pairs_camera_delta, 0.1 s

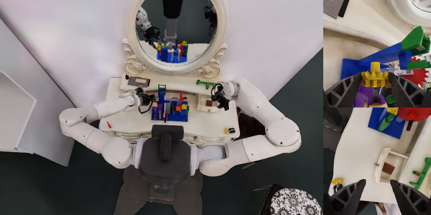R 345 -29 1160, -9 28 95, -23 -94 26, 46. L -50 -59 1291, 61 -14 78, 74 -24 -63, 45. Camera 1242, 1 -47 -88

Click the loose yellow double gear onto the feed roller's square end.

R: position x=+0 y=+0 z=+0 rotation rx=+0.0 ry=+0.0 rz=-0.1 grip=+1 | L: position x=+5 y=+1 z=+0 rotation rx=-0.1 ry=+2.1 rz=-1.2 grip=-45
